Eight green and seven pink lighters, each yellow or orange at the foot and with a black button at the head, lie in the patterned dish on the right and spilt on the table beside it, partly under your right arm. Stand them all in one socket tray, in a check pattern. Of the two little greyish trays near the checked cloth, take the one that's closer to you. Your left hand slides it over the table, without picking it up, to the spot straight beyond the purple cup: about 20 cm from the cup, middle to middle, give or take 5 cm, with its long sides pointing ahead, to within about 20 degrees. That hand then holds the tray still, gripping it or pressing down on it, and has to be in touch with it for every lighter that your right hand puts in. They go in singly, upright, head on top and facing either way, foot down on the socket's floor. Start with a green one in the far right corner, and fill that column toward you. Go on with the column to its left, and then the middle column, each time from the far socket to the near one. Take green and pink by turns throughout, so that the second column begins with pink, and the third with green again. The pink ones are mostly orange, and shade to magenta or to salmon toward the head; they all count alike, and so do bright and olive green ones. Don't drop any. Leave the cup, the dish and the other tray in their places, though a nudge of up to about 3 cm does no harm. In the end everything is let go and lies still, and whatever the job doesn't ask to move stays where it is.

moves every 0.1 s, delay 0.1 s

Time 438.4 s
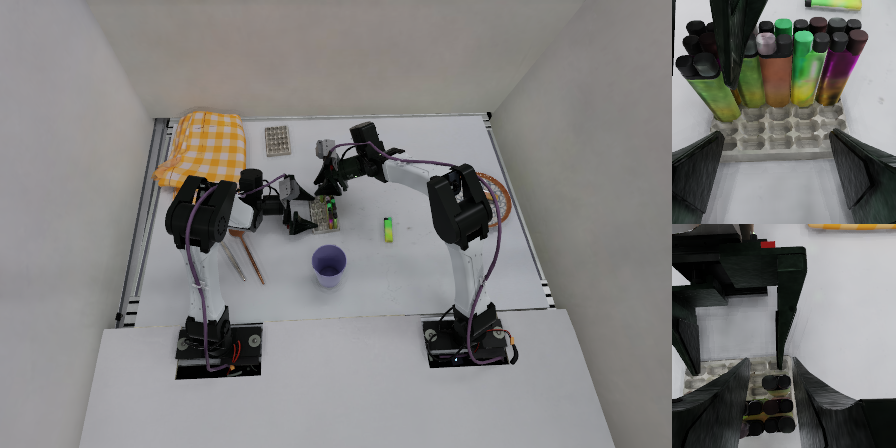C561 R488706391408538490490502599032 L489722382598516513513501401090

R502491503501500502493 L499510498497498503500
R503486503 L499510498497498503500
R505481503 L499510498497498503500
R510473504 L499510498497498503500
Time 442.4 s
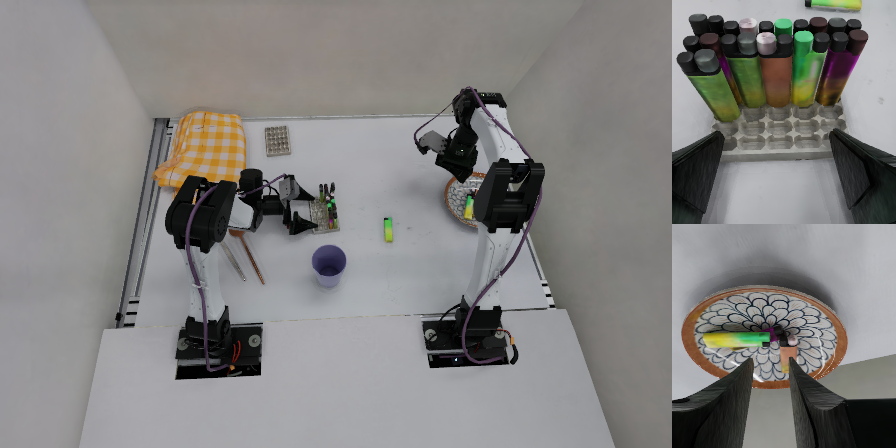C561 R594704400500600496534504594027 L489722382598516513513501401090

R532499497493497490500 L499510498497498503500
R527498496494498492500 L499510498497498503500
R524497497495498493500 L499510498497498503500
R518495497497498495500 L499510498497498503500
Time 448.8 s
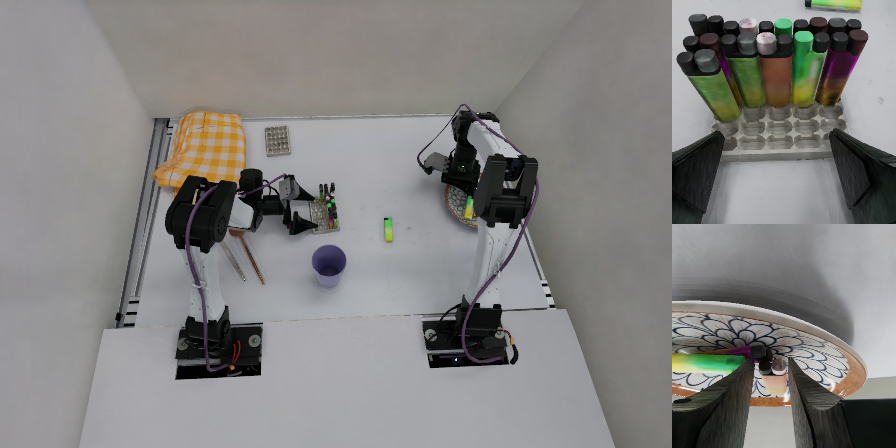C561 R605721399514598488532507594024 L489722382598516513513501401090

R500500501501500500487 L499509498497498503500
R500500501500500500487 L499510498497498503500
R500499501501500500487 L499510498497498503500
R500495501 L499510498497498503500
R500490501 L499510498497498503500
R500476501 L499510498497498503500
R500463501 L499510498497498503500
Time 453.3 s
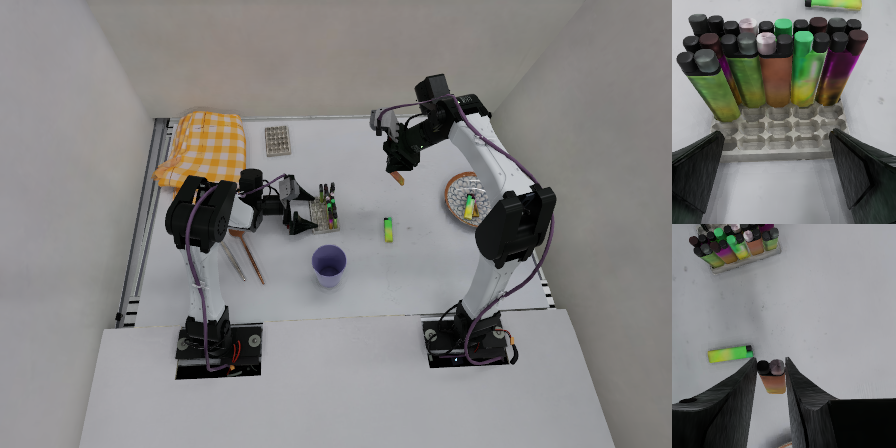C561 R533677389433573510514499599022 L489722382598516513513501401090

R447488500503490521490 L499510498497498503500
R446488500503489521490 L499510498497498503500
R445492499502488521490 L499510498497498503500
R448497499500488520490 L499510498497498503500
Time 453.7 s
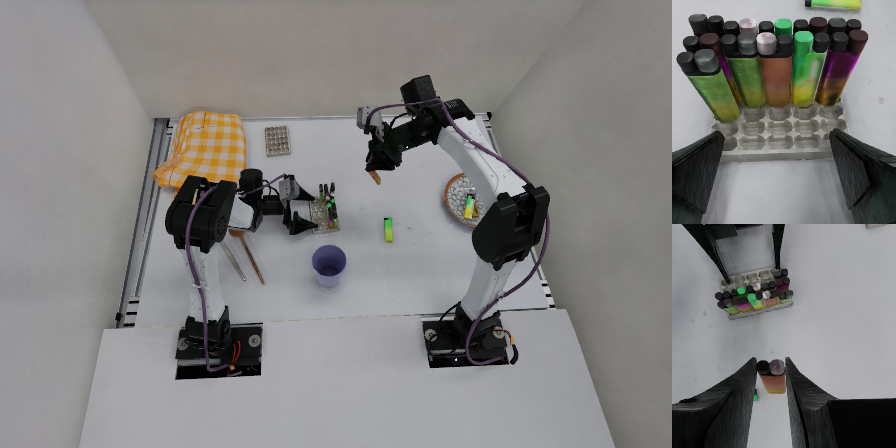C561 R520673387421562505505498600022 L489722382598516513513501401090

R446500499499487520490 L499510498497498503500
R445504500498486519490 L499510498497498503500
R448508501497487517490 L499509498497498503500
R447508499497485517490 L499510498497498503500
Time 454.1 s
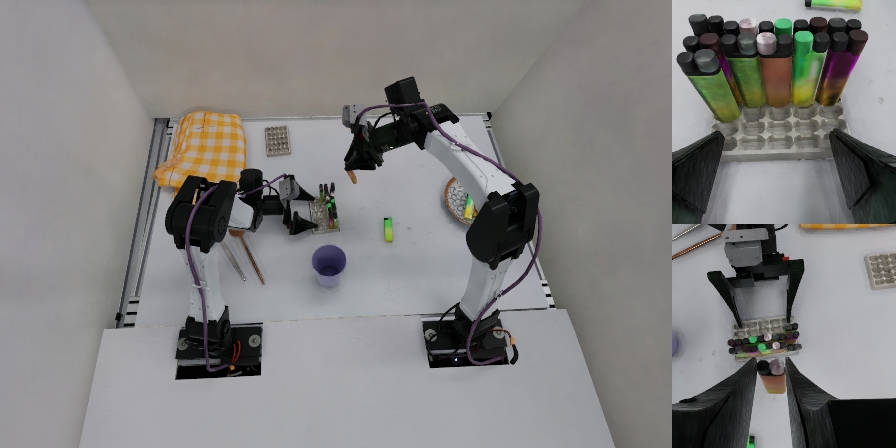C561 R506671385413549496495498600022 L489722382598516513513501401090

R446503499498485518490 L499510498497498503500
R450498500499485518490 L499510498497498503500
R460504502501489514490 L499510498497498503500
R470511503502493509490 L499510498497498503500
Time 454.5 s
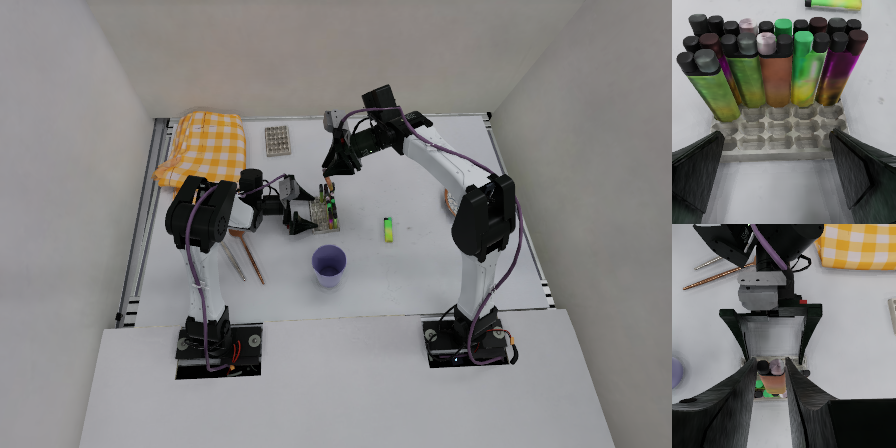C561 R493674384409539484483502599022 L489722382598516513513501401090

R480522504502496505490 L499510498497498503500
R484534503501497502490 L499510498497498503500
R487547502499497499490 L499510498497498503500
R489553503499498497490 L499510498497498503500
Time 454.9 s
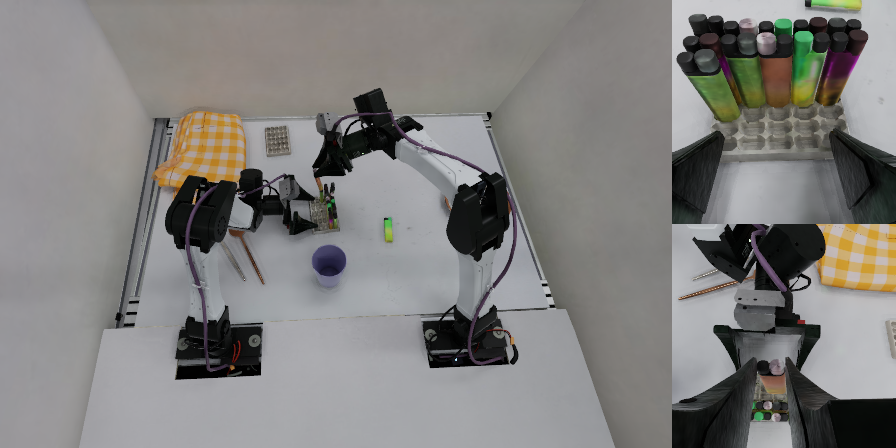C561 R489676384408535482480499598022 L489722382598516513513501401090

R492551505 L499510498497498503500
R495547506 L499509498497498503500
R496536506503499500490 L499510498497498503500
R498532507503499501490 L499510498497498503500
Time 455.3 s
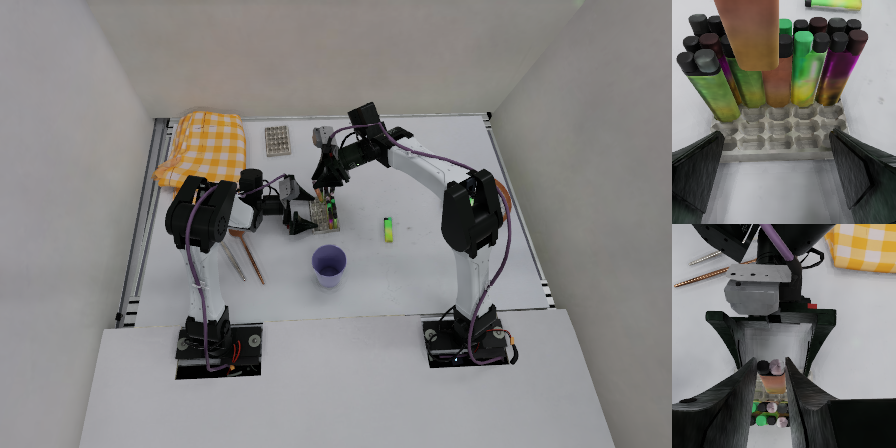C561 R488687383410538480480503598022 L489722382598516513513501401090

R499529508503499502490 L499510498497498503500
R500530507503499501490 L499510498497498503500
R501529507 L499509498497498503500
R501527508 L499510498497498503500
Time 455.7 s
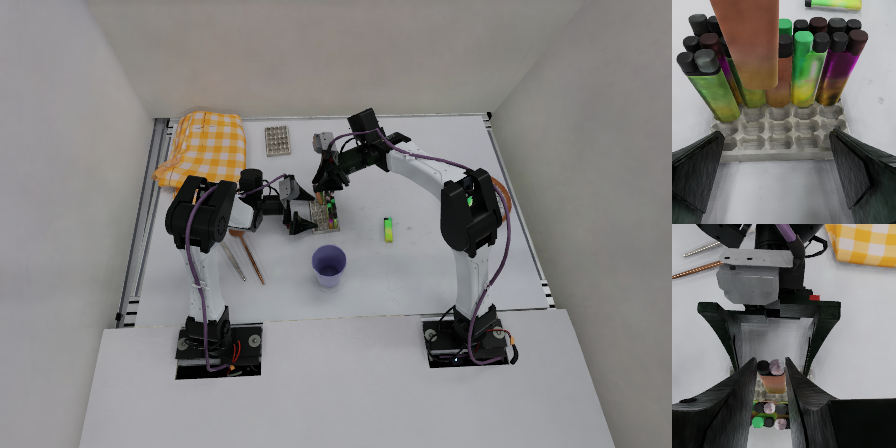C561 R488691383410538480479501598022 L489722382598516513513501401090

R502526509 L499510498497498503500
R503527509 L499510498497498503500
R503525508 L499510498497498503500
R503525507 L499510498497498503500
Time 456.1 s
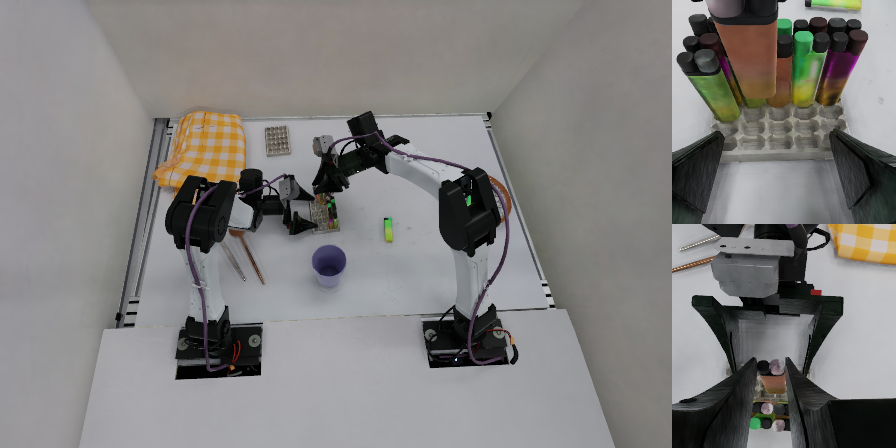C561 R488694383410539480479500598022 L489722382598516513513501401090

R502523507 L499510498497498503500
R501521506 L499510498497498503500
R501520506 L499510498497498503500
R501519505 L499510498497498503500
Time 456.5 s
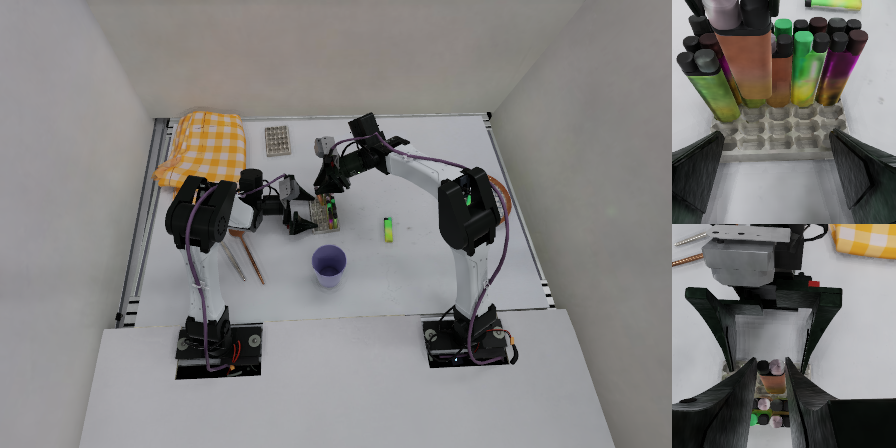C561 R489695384410539481479500598022 L489722382598516513513501401090

R501519505 L499510498497498503500
R500517503 L499510498497498503500
R500510502 L499510498497498503500
L499510498497498503500
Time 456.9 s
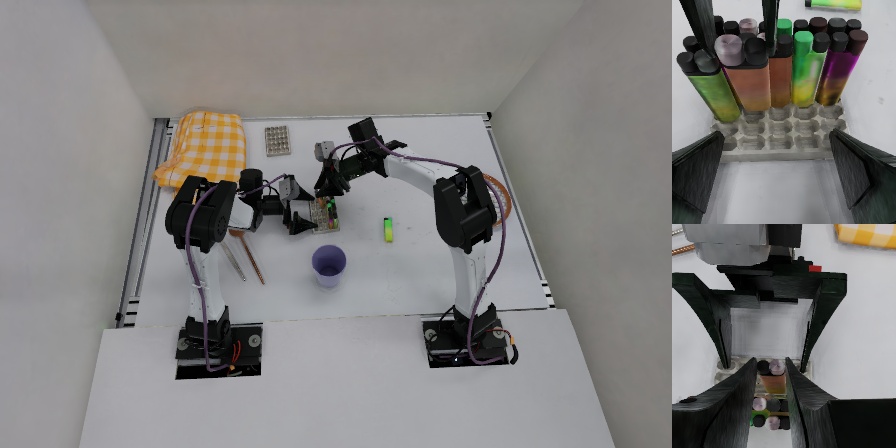C561 R489701385410539480479501598022 L489722382598516513513501401090

R499494500 L499510498497498503500
R499494499 L499510498497498503500
R499495498 L499510498497498503500
R500496499 L499510498497498503500
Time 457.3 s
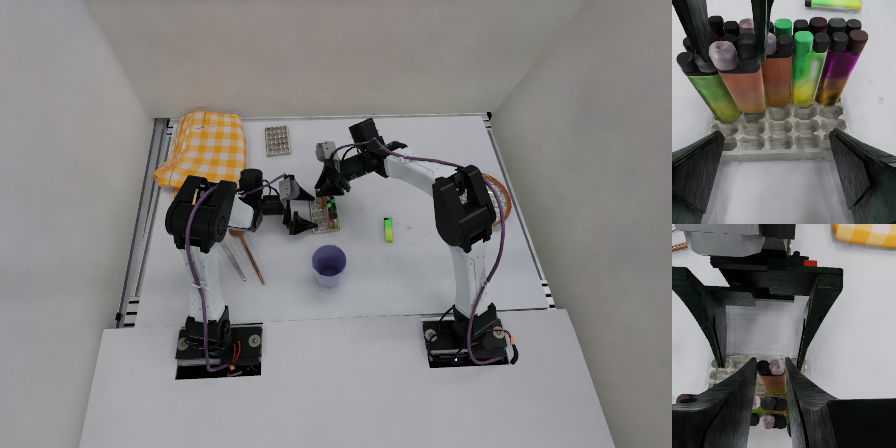C561 R489701386410538481479499598022 L489722382598516513513501401090

R500496499 L499510498497498503500
R500497499 L499510498497498503500
R500497499 L499510498497498503500
R500497499 L499509498497498503500
R500497499 L499510498497498503500
R500497499 L499510498497498503500
R500497499 L499510498497498503500
R500497499 L499510498497498503500
R500497499 L499510498497498503500
R500497500 L499510498497498503500
R500497500 L499510498497498503500
R500497500 L499510498497498503500
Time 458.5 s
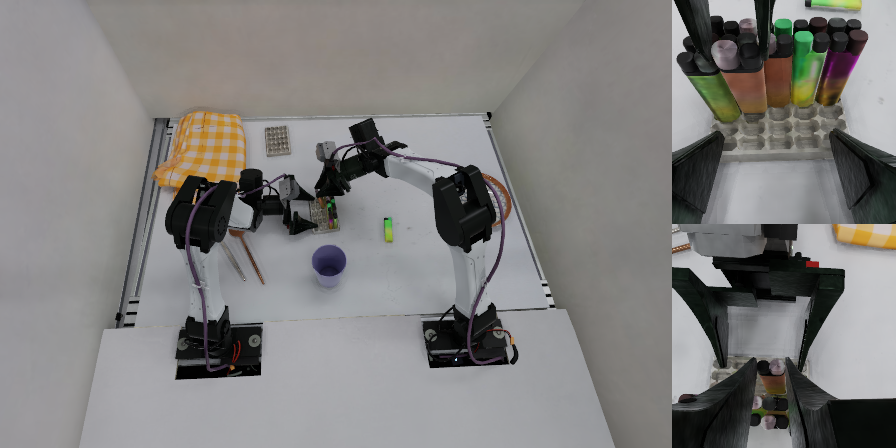C561 R489701385410538480479500598022 L489722382598516513513501401090

R499497500 L499510498497498503500
R499497501 L499510498497498503500
R499497501 L499510498497498503500
R500499501 L499509498497498503500
R501501501 L499510498497498503500
R501502501 L499510498497498503500
R502504501 L499510498497498503500
R502505501 L499510498497498503500
R502507501 L499510498497498503500
R502508501 L499510498497498503500
R501510501 L499510498497498503500
R501510501 L499510498497498503500
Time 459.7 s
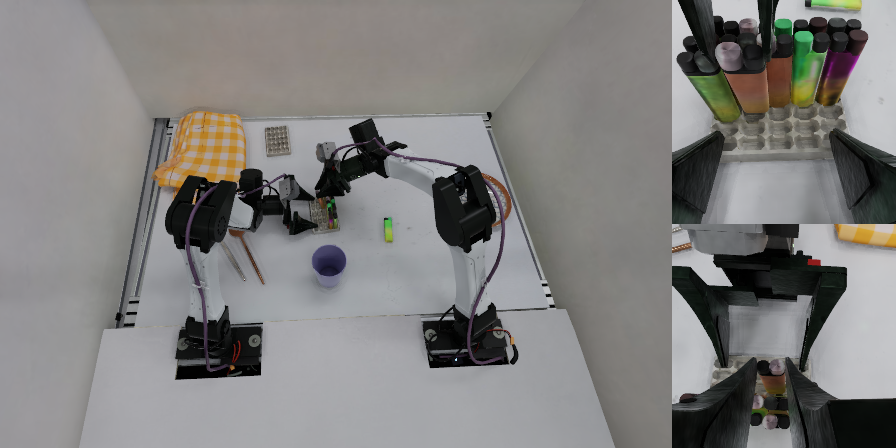C561 R489701385410538480479500598022 L489722382598516513513501401090

R500510501 L499510498497498503500
R499510501 L499510498497498503500
R499510501 L499509498497498503500
R499510501 L499510498497498503500
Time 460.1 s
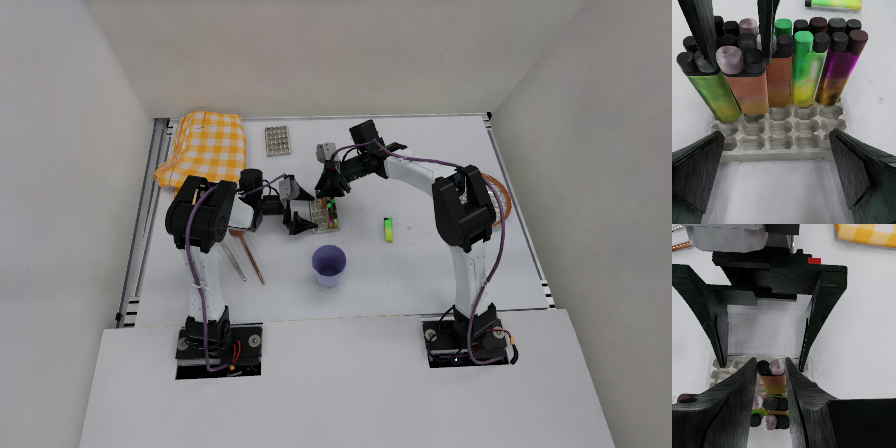C561 R489702385410538480479500598022 L489722382598516513513501401090

R500510500 L499510498497498503500
R500510500 L499510498497498503500
R500511500 L499510498497498503500
R500511500 L499510498497498503500
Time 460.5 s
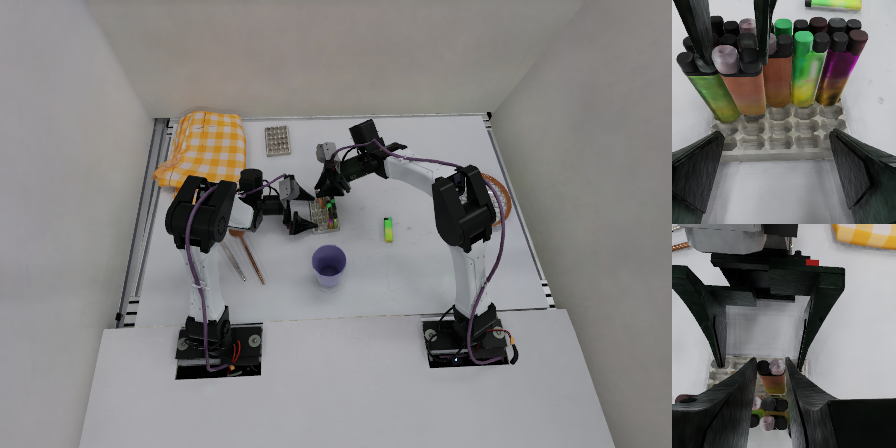C561 R489702385409538481479499598022 L489722382598516513513501401090

R500510500 L499510498497498503500
R500509500 L499510498497498503500
R500507500 L499510498497498503500
R500507500 L499510498497498503500
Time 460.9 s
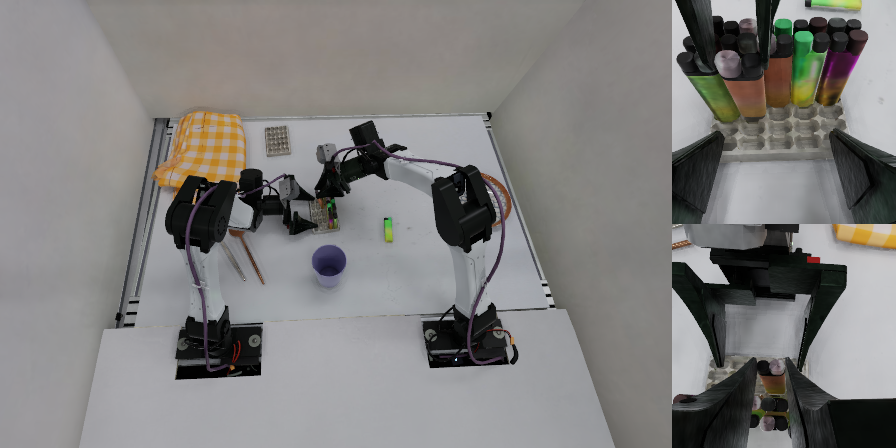C561 R489702385409537481479498598022 L489722382598516513513501401090

R500507500 L499510498497498503500
R500506500 L499510498497498503500
R500506500 L499510498497498503500
R500505500 L499510498497498503500
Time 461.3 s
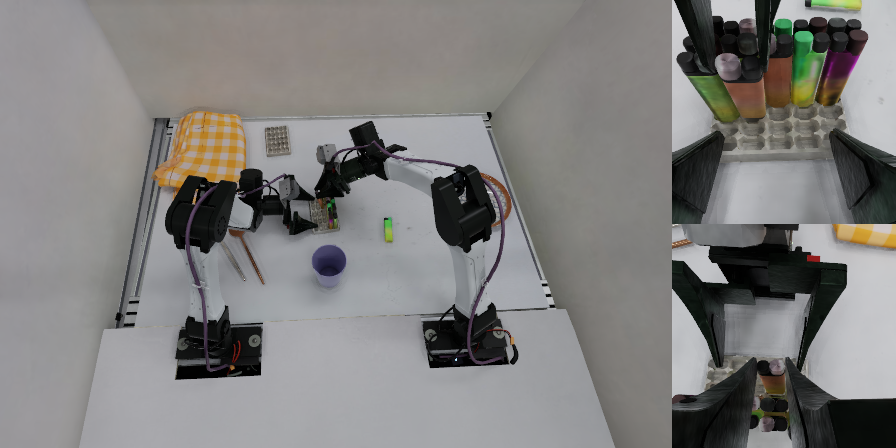C561 R489703385409538481479498598022 L489722382598516513513501401090

R500502500 L499509498497498503500
L499510498497498503500
L499510498497498503500
L499510498497498503500
R500501499 L499510498497498503500
R500502499 L499510498497498503500
L499509498497498503500
L499510498497498503500
L499510498497498503500
L499510498497498503500
L499510498497498503500
L499510498497498503500
L499510498497498503500
L499509498497498503500
L499510498497498503500
L499510498497498503500
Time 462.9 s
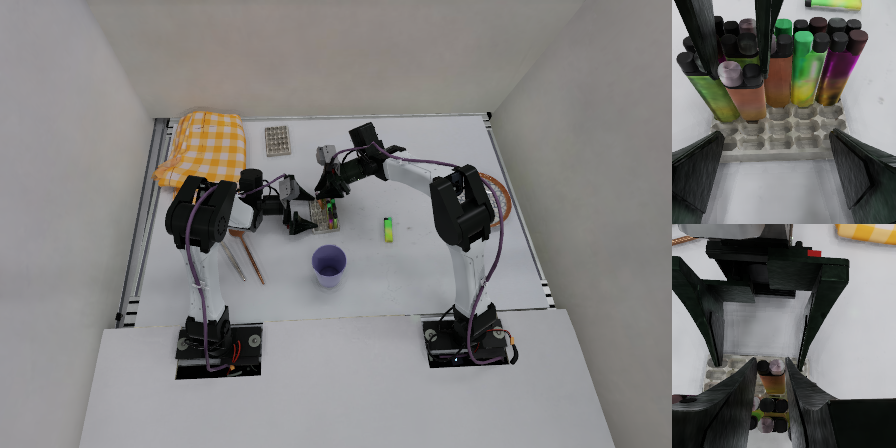C561 R489704386409538481479499598021 L489722382598516513513501401090

R500502499 L499510498497498503500
R500502499 L499510498497498503500
R500503499 L499510498497498503500
R500502500499500500514 L499510498497498503500
L499510498497498503500
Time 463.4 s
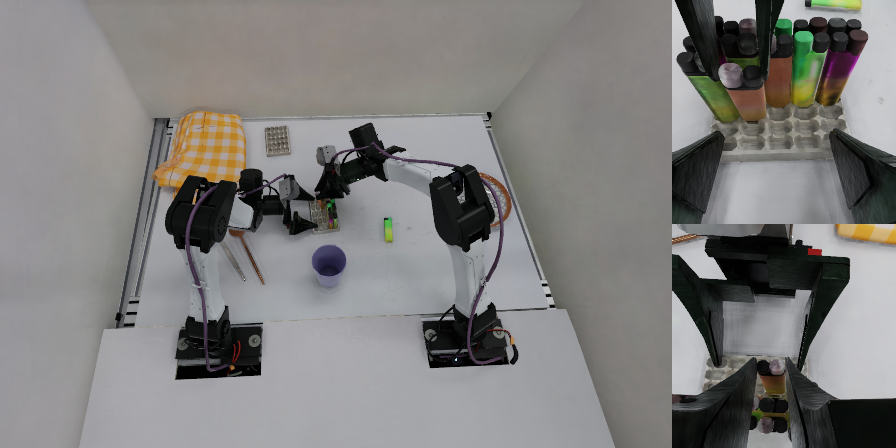C561 R489704386409538481479498598022 L489722382598516513513501401090

L499510498497498503500
R500500500499500500493 L499510498497498503500
R501498500499500500492 L499510498497498503500
R501497500499500500493 L499510498497498503500
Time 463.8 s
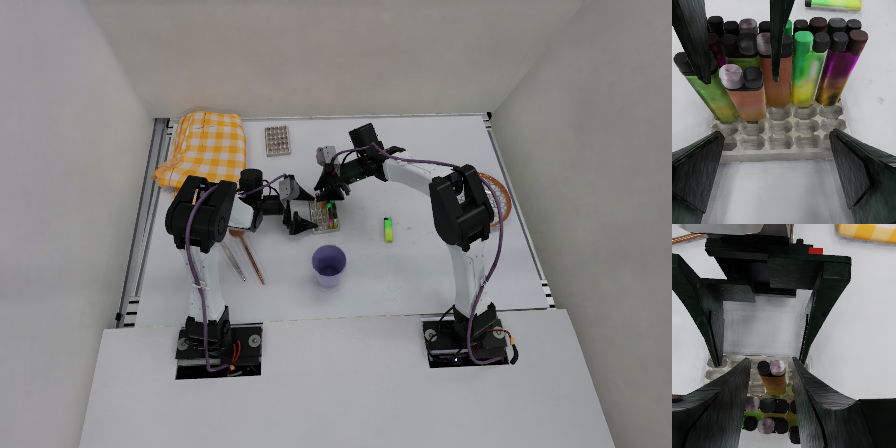C561 R489705385409538480478499598030 L489722382598516513513501401090

R503491501 L499510498497498503500
R504487501 L499510498497498503500
R510479502 L499510498497498503500
R516471504 L499510498497498503500
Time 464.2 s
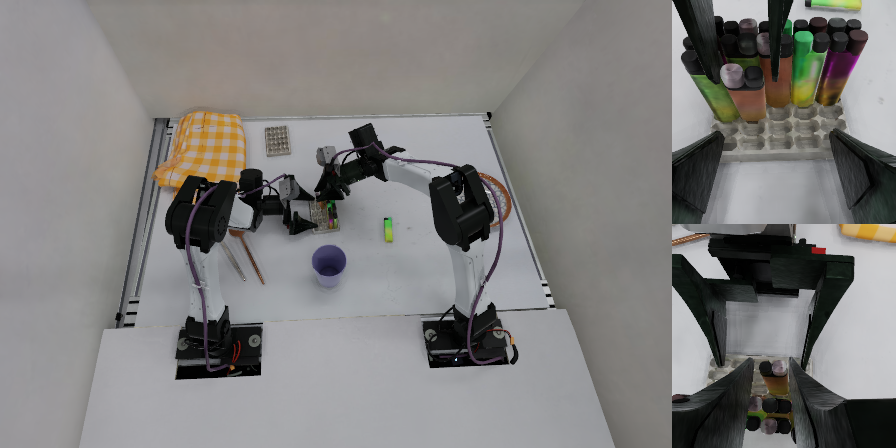C561 R489705385410538479478501598027 L489722382598516513513501401090

R527463507 L499510498497498503500
R537456509503500501500 L499510498497498503500
R543456510502505499509 L499510498497498503500
R545458509499511495509 L499510498497498503500
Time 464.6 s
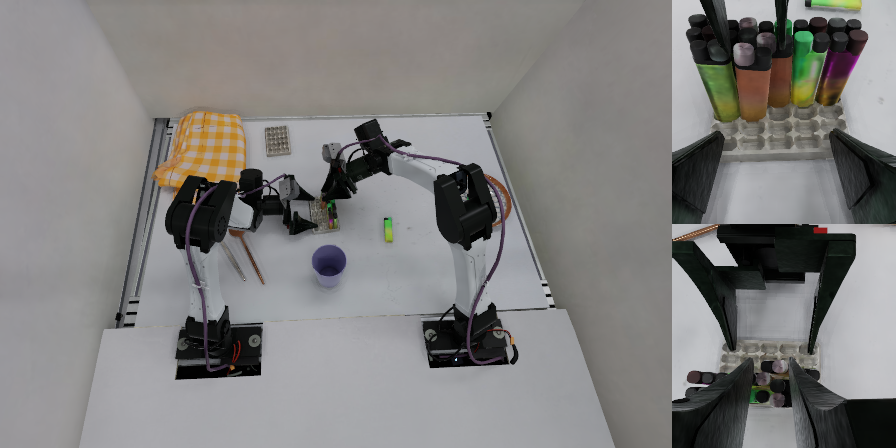C561 R496703385411540478479507598027 L489722382598516513513501401090

R543461505497514492508 L499510498497498503500
R542467503495516489500 L499510498497498503500
R543475501492518487500 L499510498497498503500
R546482502490520486500 L499510498497498503500
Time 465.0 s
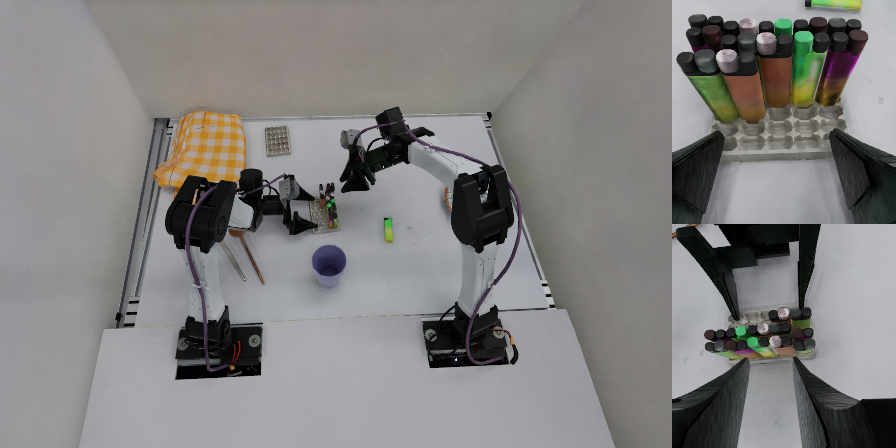C561 R507696388412545487492514599033 L489722382598516513513501401090

R548485502489521486500 L499510498497498503500
R548484503489521486500 L499510498497498503500
R548483502489521486500 L499510498497498503500
R547483502490521486500 L499510498497498503500
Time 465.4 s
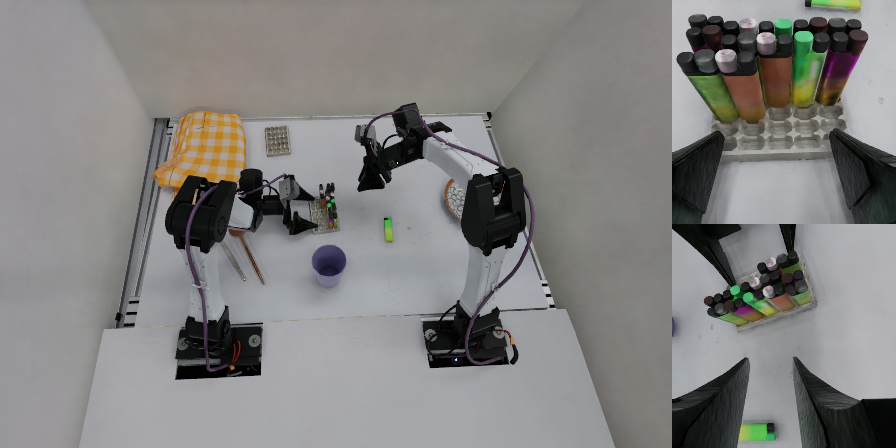C561 R520697389417556495513527595033 L489722382598516513513501401090

R547481503491521487500 L499510498497498503500
R547478504492522487500 L499510498497498503500
R547477506493522487500 L499510498497498503500
R547476507494522487500 L499510498497498503500
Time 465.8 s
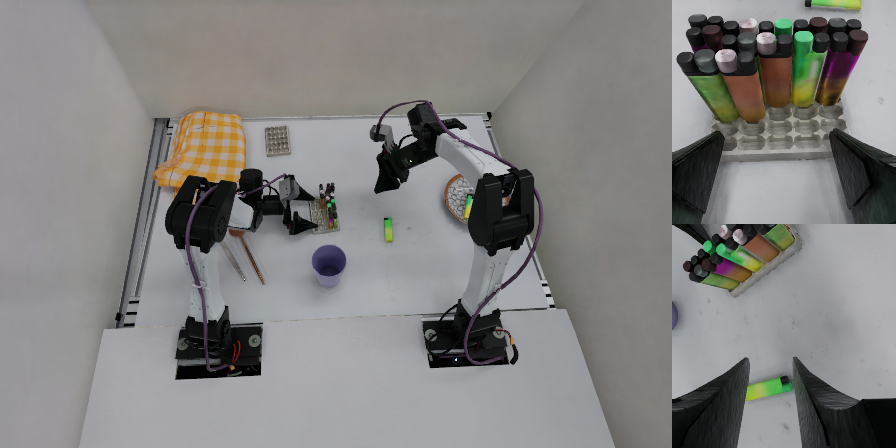C561 R532699388426567500535538585033 L489722382598516513513501401090

R547476508494522487500 L499510498497498503500
R547476507494522487500 L499510498497498503500
R548477506494522487500 L499510498497498503500
R548479506493522487500 L499510498497498503500
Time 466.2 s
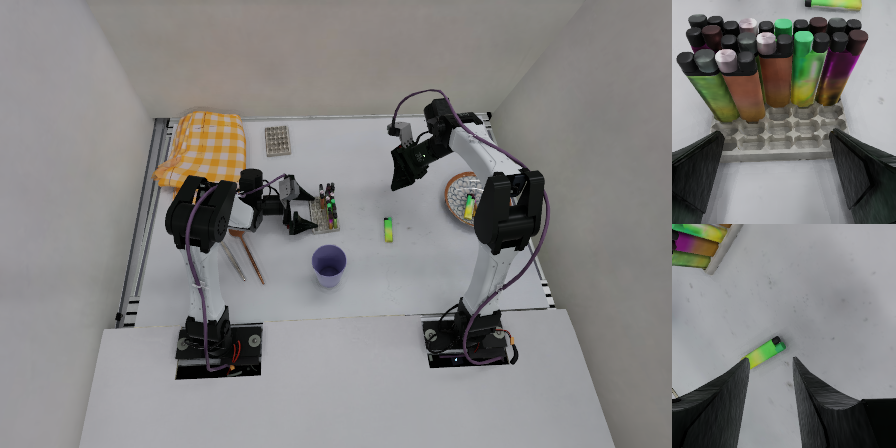C561 R545698390436576506556542571033 L489722382598516513513501401090

R549482504492522487500 L499510498497498503500
R549485504492522487500 L499510498497498503500
R549490504491522486500 L499510498497498503500
R549494503489522486500 L499510498497498503500
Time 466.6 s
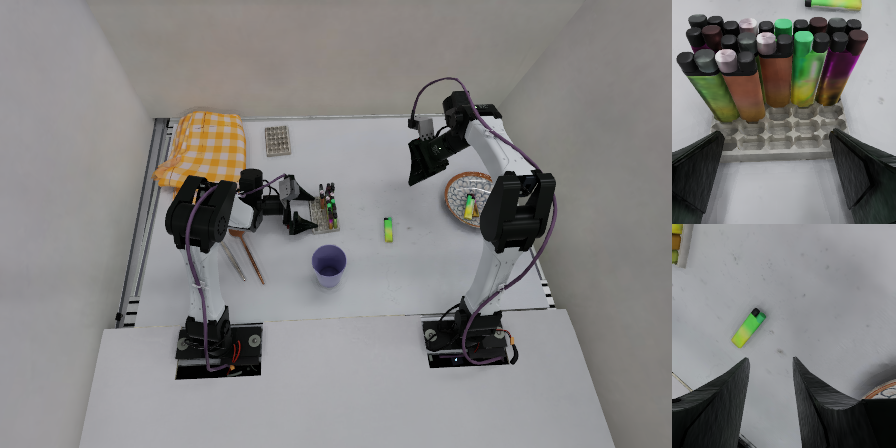C561 R557695392446584511574540554033 L489722382598516513513501401090

R549498503489522486500 L499510498497498503500
R550499502488523486500 L499510498497498503500
R550500501489523486500 L499510498497498503500
R550499502489523486500 L499510498497498503500
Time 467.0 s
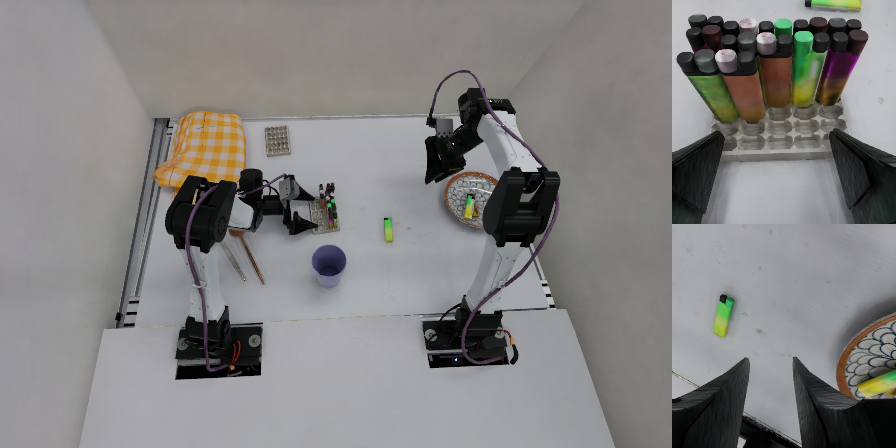C561 R570697393458590510587536533033 L489722382598516513513501401090

R550501502489523486500 L499510498497498503500
R550502501489523485500 L499510498497498503500
R550504500489522485500 L499510498497498503500
R550504499489522485500 L499510498497498503500
